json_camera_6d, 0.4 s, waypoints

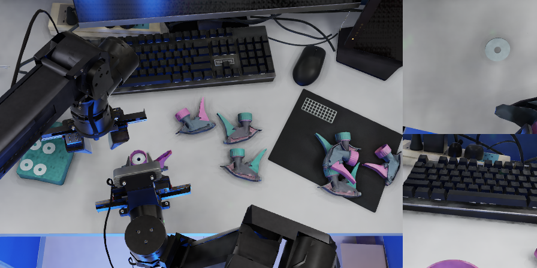R -115 52 824, -20 -84 50, 98 -19 6, 31. L -179 22 783, -9 46 88, 96 -19 20, 31. Camera 870, 7 -44 -90
{"right": {"position": [-0.115, 0.052, 0.824], "rotation": [-0.043, -0.505, -0.862, 0.980, -0.191, 0.063], "gripper": 0.031}, "left": {"position": [-0.179, 0.022, 0.783], "rotation": [-0.264, -0.867, 0.422, 0.960, -0.194, 0.201], "gripper": 0.031}}

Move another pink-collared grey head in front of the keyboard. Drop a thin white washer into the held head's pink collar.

{"right": {"position": [-0.064, 0.041, 0.851], "rotation": [-0.275, -0.788, -0.551, 0.914, -0.391, 0.104], "gripper": 0.018}, "left": {"position": [-0.295, 0.003, 0.839], "rotation": [-0.572, -0.751, 0.330, 0.817, -0.484, 0.313], "gripper": 0.032}}
